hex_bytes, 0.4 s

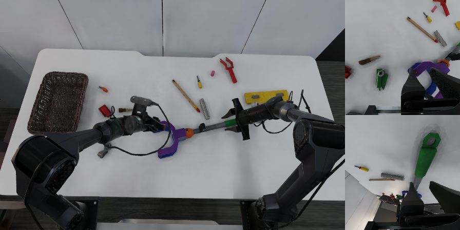R 248 847 347, -55 83 8, 23 25 -94, 43. L -59 808 338, 35 83 44, 92 -22 -31, 44. Camera 903, 2 91 41, 100 -3 0

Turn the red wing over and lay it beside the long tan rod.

8008008007FE7FA7F990786645C755BBBB3E44A907
